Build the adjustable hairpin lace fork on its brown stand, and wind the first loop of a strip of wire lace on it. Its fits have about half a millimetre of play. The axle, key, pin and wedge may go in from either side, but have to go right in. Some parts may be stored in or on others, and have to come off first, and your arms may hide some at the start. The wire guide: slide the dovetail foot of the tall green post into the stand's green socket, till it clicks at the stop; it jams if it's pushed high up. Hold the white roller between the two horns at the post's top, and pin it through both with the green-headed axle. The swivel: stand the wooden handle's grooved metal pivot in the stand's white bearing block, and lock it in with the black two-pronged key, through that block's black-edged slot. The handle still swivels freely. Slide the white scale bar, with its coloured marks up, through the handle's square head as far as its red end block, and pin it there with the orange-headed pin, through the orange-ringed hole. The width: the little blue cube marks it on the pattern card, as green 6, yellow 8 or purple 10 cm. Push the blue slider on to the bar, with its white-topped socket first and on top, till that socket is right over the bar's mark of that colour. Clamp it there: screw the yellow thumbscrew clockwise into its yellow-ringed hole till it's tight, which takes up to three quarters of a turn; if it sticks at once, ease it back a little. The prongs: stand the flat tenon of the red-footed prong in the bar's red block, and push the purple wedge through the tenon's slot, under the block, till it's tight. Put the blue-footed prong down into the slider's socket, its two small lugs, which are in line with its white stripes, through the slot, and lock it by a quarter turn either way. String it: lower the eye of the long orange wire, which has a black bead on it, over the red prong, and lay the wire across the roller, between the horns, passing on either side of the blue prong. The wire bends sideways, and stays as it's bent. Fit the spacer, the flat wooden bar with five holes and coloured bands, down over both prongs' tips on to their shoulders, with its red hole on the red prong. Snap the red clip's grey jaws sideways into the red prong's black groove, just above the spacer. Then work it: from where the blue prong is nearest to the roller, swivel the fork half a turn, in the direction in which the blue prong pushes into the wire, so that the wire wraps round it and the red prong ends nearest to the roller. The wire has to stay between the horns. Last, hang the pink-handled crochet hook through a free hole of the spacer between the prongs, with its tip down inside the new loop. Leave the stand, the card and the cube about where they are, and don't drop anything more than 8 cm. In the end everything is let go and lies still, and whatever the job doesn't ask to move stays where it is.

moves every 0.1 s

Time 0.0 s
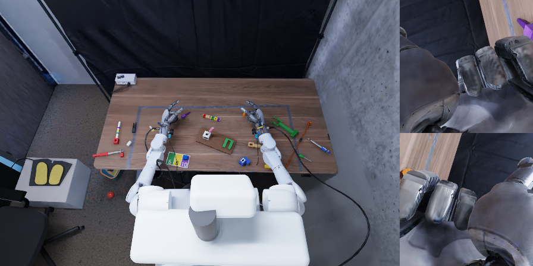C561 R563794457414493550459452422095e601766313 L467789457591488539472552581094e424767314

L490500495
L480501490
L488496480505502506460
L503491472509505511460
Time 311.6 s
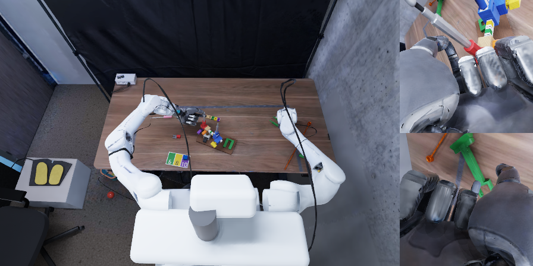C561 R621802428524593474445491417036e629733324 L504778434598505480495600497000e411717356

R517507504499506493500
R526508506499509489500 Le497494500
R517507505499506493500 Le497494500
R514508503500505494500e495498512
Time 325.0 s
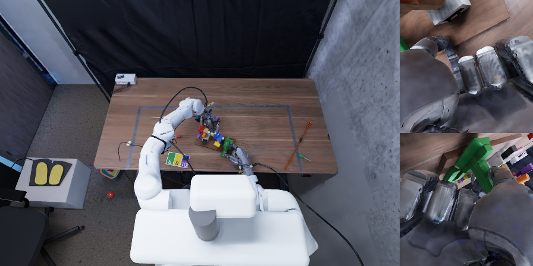C561 R533815394425550544449499414015e600764263 L517823426500574432516567573000e455723368

L502499499
L502499499
L502499500
hold
hold
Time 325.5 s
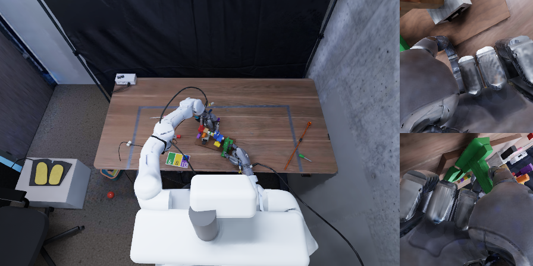C561 R533815394425550544449499414015e600764263 L517823426499574432516567573000e456723368

hold
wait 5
L500503500
R500502500 L500505500
L500504499
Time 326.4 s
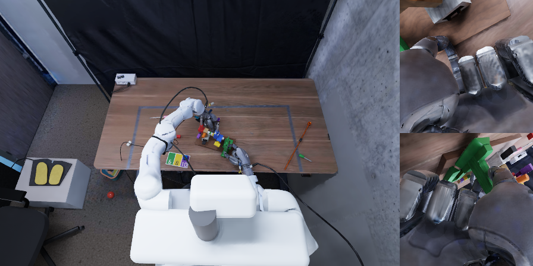C561 R533815394425550544449499414015e600764263 L517824427500574432516567573000e457723368

L500502499
L500502499
L500502499
L500502499
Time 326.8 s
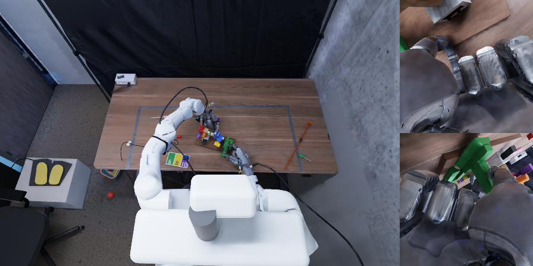C561 R533815394425550544449499414015e600764263 L517824427500574432516567573000e457723368

L500502498
L500502499
L500502499
L500502499
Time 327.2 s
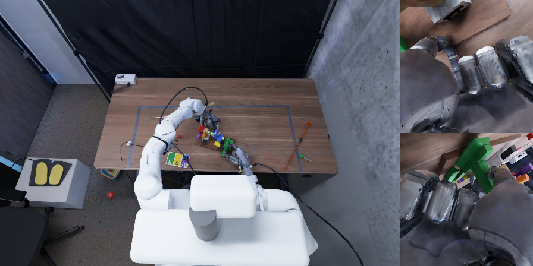C561 R533815394425550544449499414015e600764263 L517824427500574432516567573000e457723368

L500502499
L500502499
R501501501 L500502499
R501500502499499500490 L500502498
R502501503 L500502498
R502501503 L500502499
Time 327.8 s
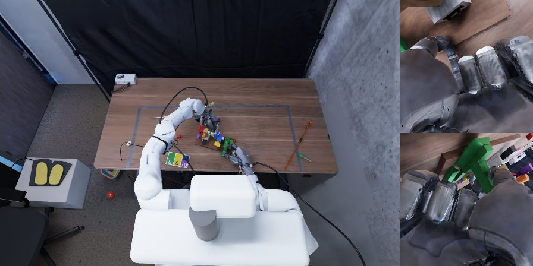C561 R533815394424550543450498413015e600764264 L517824427500574432516567573000e457723368

R502501503 L500502499
R501501503 L500502499
R500501502 L500502498
R500501502 L500502498
